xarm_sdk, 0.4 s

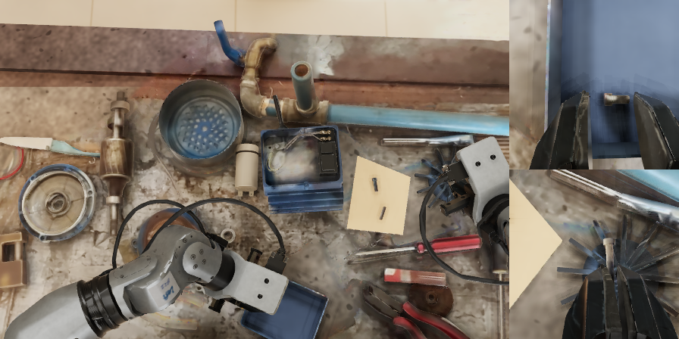R 341 -193 56, 59 31 -74, 46 -89 0, 4. L 175 56 21, -21 -56 -80, -94 35 0, 23. Camera 109 7 862, 28 9 -96, 5 -100 -8
right.set_servo_cartesian([340.9, -192.8, 56.4, -179.8, -42.0, 27.1])
right.set_gripper_position(38)
left.set_servo_cartesian([175.0, 56.4, 21.4, 179.8, -36.6, -110.5])
left.set_gripper_position(245)

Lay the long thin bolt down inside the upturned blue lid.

right.set_servo_cartesian([303.1, -139.7, 62.9, -184.1, -40.2, 45.4])
right.set_gripper_position(0)
left.set_servo_cartesian([181.0, 83.9, 59.0, 178.0, -38.8, -107.6])
left.set_gripper_position(233)
